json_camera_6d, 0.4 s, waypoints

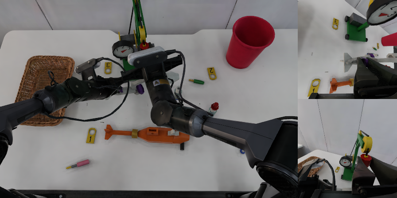R -11 -140 667, -25 -79 55, 96 -28 3, 25. L -114 -39 802, 40 -10 91, 85 -34 -41, 17. Camera 853, -2 -43 -90
{"right": {"position": [-0.011, -0.140, 0.667], "rotation": [-0.128, -0.538, -0.833, 0.959, -0.282, 0.035], "gripper": 0.025}, "left": {"position": [-0.114, -0.039, 0.802], "rotation": [-0.345, -0.937, 0.052, 0.850, -0.335, -0.406], "gripper": 0.017}}

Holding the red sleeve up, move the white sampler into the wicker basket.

{"right": {"position": [-0.011, -0.141, 0.666], "rotation": [-0.128, -0.538, -0.833, 0.959, -0.281, 0.034], "gripper": 0.000}, "left": {"position": [-0.114, -0.031, 0.796], "rotation": [-0.359, -0.932, 0.041, 0.846, -0.344, -0.408], "gripper": 0.000}}
